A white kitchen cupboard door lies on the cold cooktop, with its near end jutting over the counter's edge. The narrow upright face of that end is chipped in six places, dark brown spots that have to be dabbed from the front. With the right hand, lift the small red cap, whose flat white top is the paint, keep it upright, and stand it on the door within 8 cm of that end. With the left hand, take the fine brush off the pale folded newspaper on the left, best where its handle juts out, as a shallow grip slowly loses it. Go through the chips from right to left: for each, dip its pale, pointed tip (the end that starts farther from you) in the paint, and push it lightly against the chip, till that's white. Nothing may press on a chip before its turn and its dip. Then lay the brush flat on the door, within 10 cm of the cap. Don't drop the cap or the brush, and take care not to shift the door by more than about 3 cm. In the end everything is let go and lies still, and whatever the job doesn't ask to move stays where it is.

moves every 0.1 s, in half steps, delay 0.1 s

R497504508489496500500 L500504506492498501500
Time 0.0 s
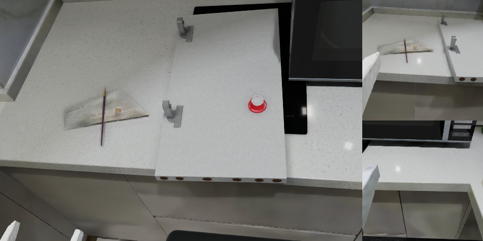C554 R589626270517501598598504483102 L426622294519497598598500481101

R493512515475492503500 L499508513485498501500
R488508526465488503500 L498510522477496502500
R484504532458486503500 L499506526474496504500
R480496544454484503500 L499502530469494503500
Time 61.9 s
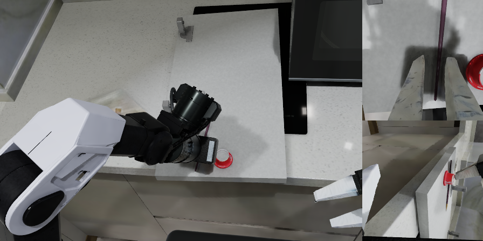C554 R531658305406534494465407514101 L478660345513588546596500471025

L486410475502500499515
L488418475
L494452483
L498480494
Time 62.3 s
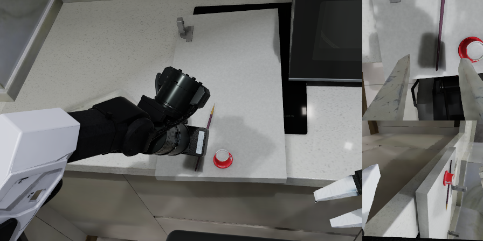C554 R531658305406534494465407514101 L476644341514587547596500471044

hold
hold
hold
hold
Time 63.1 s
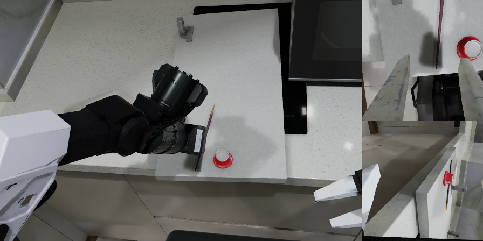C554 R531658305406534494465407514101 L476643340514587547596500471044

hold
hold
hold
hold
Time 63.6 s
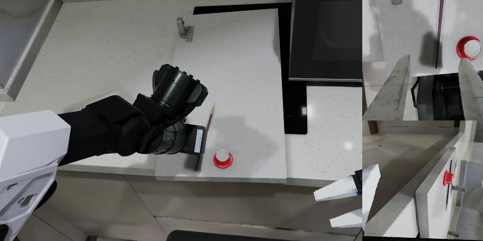C554 R531658305406534494465407514101 L476643340514587547596500471044

done
